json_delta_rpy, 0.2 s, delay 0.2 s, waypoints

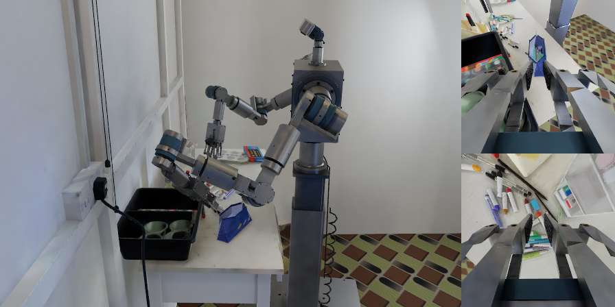R 455 -111 82, 12 23 -97, 83 -55 -3, 23. L 345 437 175, -27 -68 -68, -93 36 1, 19. Camera 83 1828 880, 13 -93 -34, -99 -14 0

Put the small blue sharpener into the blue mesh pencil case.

{"right": {"position": {"x": 14.3, "y": 24.1, "z": -19.5}, "rotation": {"roll": 1.2, "pitch": -2.0, "yaw": 23.3}, "grip": 0.27}, "left": {"position": {"x": 0.0, "y": -0.1, "z": 0.2}, "rotation": {"roll": 0.8, "pitch": 0.1, "yaw": 0.0}, "grip": 0.21}}
